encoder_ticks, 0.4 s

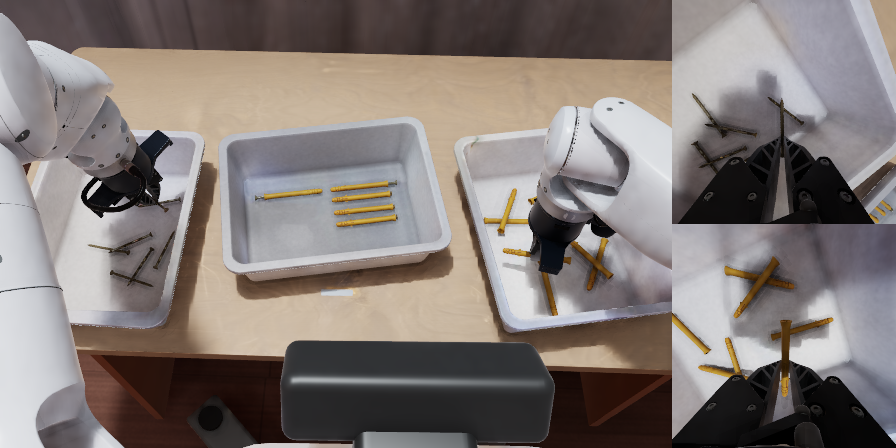R joints -40 -38 27 -93 163 -49 -83, 408 -246 57, -1 0 -100, -97 24 1, 7. L joints -22 -72 93 -72 142 30 16, 492 305 57, 14 -11 -99, 76 -62 17, 3. Camera -10 32 835, 51 1 -86, 1 -100 0
1596,1620,2354,994,3900,1489,1108,7,1798,1234,3109,1225,3663,2387,2229,3

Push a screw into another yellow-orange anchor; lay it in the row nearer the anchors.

1598,1622,2353,992,3898,1486,1109,0,1799,1235,3110,1227,3661,2390,2232,0
